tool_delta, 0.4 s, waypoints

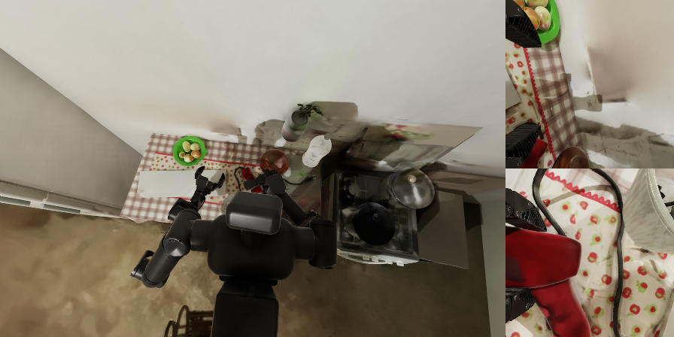R 64 1334 305, -11 99 -4, -33 0 94, 69. L -206 1189 382, 28 43 86, 93 9 -35, 105. Camera 1350, 1 95 31, 100 -1 0

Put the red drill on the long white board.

R501502500499499498536 L516506492481479519500
